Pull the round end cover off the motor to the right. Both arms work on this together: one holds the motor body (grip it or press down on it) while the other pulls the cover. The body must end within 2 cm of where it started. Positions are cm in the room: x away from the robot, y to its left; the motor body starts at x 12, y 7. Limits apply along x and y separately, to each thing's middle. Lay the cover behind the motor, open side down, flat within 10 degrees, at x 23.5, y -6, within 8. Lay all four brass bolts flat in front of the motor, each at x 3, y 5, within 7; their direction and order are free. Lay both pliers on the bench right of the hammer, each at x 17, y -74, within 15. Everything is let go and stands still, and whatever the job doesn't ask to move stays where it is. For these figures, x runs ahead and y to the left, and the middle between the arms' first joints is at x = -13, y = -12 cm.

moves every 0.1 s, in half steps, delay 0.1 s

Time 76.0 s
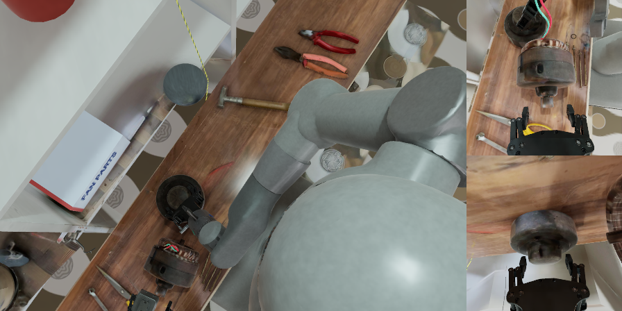C580 R465793269460582541429500430069e536702298 L454784210522582553592500462066e492687135

R513446481
R508462485
R503480497
R496490501
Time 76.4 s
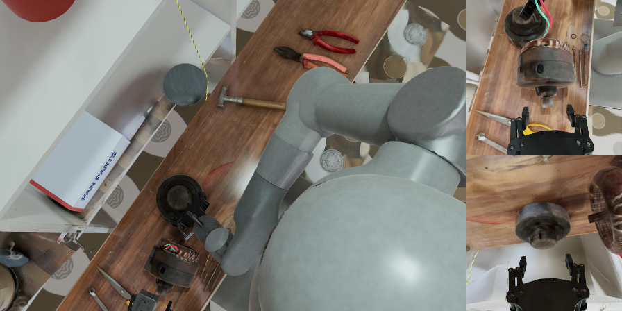C580 R469786266460583540429499430069e535700302 L454784210522582553592500462066e492687135

R491492504e513508497
R493496502e532520494
Re539524493
Re539524493
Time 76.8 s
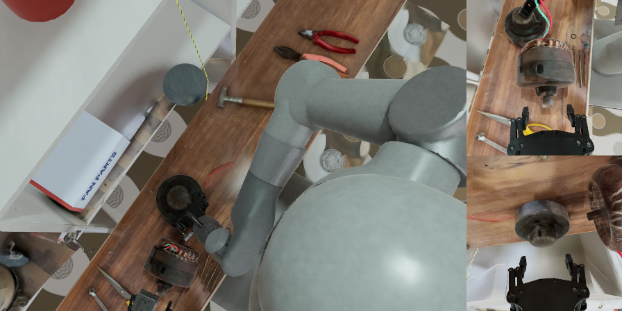C580 R468785266459582540429499429069e531697303 L454784210522582553592500462066e492687135

Re539524493
Re539524493
Re541526494
Re541526494
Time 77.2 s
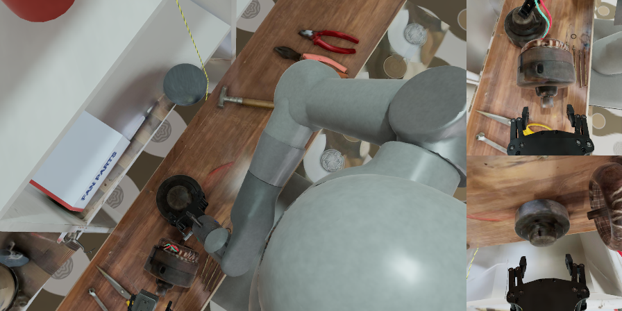C580 R467785266459582540429499429069e531697303 L454784210522582553592500462066e492687135

Re541526494
Re541526494
Re541526494
Re541526494
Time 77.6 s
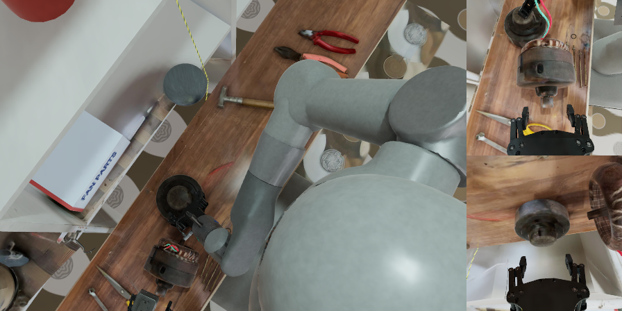C580 R467785266459582540429499429069e530697303 L454784210522582553592500462066e492687135

Re541526494
Re541526494
Re541526494
Re541526494
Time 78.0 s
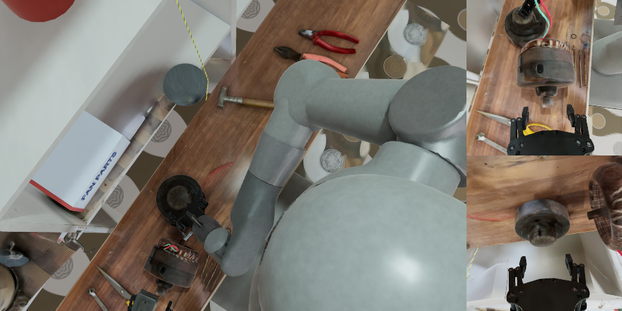C580 R467785266459582540429499429069e530697303 L454784210522582553592500462066e492687135

Re541526494
done
